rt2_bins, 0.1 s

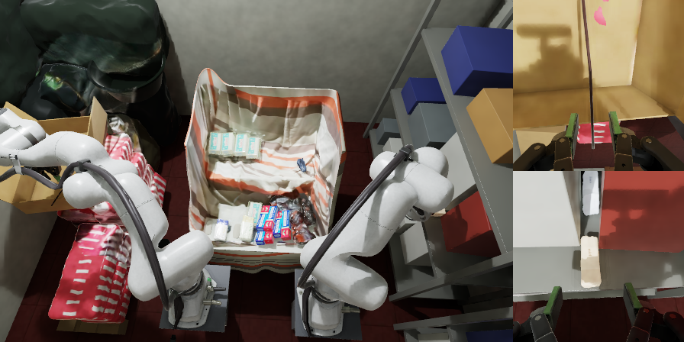R 408 -787 -27, -1 -68 -73, -100 0 2, 74. L 374 890 135, -20 -7 -98, 16 -99 3, 40. Camera -193 -9 1240, 51 3 -86, 5 -100 0

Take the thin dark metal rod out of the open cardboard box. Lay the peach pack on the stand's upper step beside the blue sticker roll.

0 128 126 125 127 128 129 45 128 128 124 128 128 129 143
